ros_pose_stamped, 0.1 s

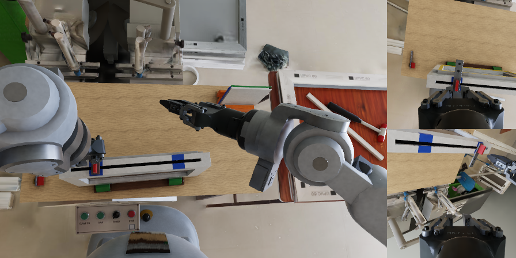R 351 -28 518, 42 72 -54, -35 68 64, 21. L 240 121 455, 1 -4 -100, 21 -98 4, 17. Camera 142 9 1068, 27 -15 -95, 0 -99 16
right_pose: {position: {x: 0.3510, y: -0.0281, z: 0.5183}, orientation: {x: -0.075, y: 0.875, z: 0.391, w: 0.275}}
right_gripper: {position: 0.0206}
left_pose: {position: {x: 0.2403, y: 0.1211, z: 0.4555}, orientation: {x: 0.994, y: 0.106, z: 0.001, w: 0.022}}
left_gripper: {position: 0.0167}

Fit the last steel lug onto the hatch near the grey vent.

right_gripper: {position: 0.0212}
left_pose: {position: {x: 0.2465, y: 0.1303, z: 0.4594}, orientation: {x: 0.981, y: 0.188, z: 0.008, w: 0.040}}
left_gripper: {position: 0.0141}
